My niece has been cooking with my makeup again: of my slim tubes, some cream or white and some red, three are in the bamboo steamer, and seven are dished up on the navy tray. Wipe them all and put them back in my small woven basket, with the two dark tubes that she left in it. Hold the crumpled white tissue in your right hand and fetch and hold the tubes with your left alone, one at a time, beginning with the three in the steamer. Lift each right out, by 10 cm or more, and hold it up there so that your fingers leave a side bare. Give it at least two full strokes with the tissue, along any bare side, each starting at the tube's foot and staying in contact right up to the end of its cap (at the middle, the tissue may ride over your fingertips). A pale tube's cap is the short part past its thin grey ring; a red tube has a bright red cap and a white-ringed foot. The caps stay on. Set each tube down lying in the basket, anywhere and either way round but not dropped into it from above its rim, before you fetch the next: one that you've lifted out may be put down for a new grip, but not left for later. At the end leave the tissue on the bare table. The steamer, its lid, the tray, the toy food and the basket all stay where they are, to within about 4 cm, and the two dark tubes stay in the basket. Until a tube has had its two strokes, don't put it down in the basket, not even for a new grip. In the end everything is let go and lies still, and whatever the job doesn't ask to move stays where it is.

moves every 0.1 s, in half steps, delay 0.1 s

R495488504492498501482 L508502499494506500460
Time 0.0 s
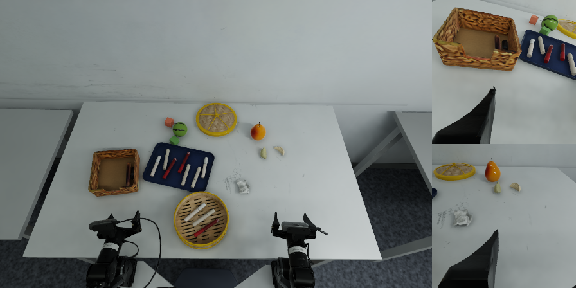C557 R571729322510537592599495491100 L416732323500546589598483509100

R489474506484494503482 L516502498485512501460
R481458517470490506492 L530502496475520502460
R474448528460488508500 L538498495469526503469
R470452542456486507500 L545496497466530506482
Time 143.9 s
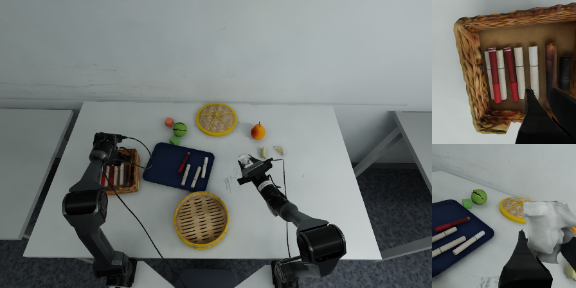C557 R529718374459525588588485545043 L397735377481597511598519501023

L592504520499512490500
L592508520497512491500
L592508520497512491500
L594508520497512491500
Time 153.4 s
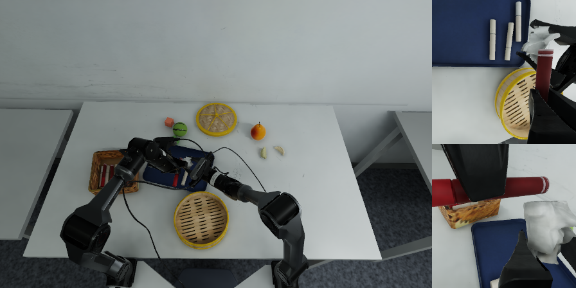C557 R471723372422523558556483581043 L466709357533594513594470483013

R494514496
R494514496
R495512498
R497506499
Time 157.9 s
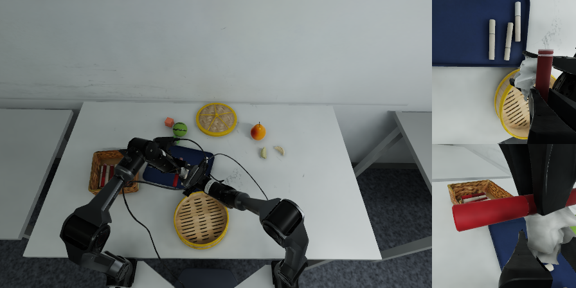C557 R466722359422528556554484583043 L466709357533593514594469483013

R492484424506502506500
R494484424506502506500
R493482422508502506500
R506504445508502506500
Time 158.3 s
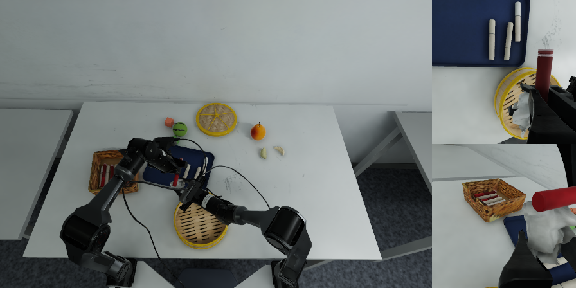C557 R464724345422528556554484583043 L466709357533593514594469483013

R520526467508502506500
R545522484506506504500 L484506503499500503490
R567516491503512503500 L469510509499498504490
R580508497501516502500 L447516512499494509490
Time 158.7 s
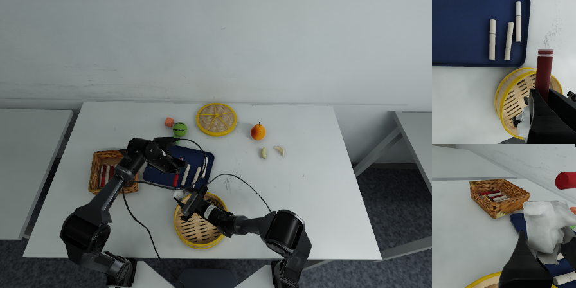C557 R469728340423526558555483582043 L465710357532594514594470484013

R584494504503518503500 L429522517498494511490
R584486517503518503500 L419522518498492513490
R584484527503518503500 L417524517498494513490
R581482537503518503500 L418524514496494514490
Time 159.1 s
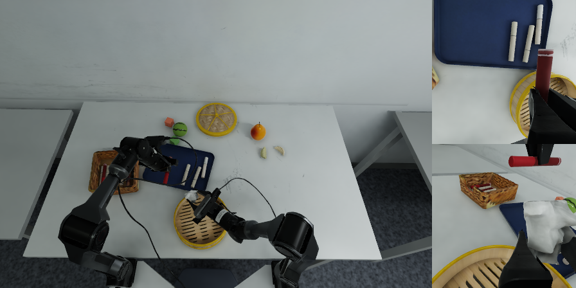C557 R481728341428526565563483576043 L452713361525596515596476489013

R579480542503518503500 L418524514496494514490
R573478544503516503500 L418524514496492514490
R571480545503516503500 L418526514496492514490
R570484543501516502500 L416526515496492514490
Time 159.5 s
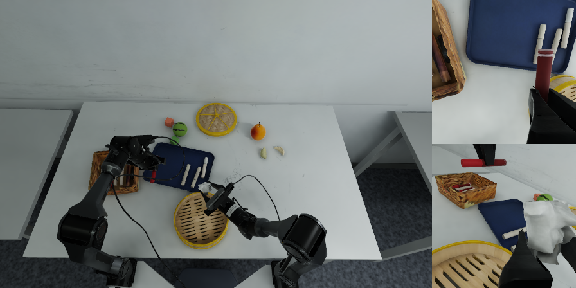C557 R493725349435524572571484569043 L439717363518597514598483494013

R570486541500516500500 L417524517496494514490
R570486541499516498500 L418524519498494513490
R570486541499516498500 L418524521498494513490
R570488541500514500500 L419522523500492513490
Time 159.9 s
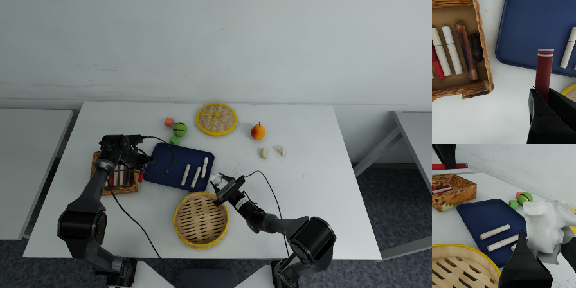C557 R504722357442524578577484562043 L425722366510599512600491499013

R570486543500514500500 L418522521500492513490
R569484544501514502500 L417520523500492513490
R567482544501516502500 L417518523501494515490
R567478544503516501500 L418518525501494515490
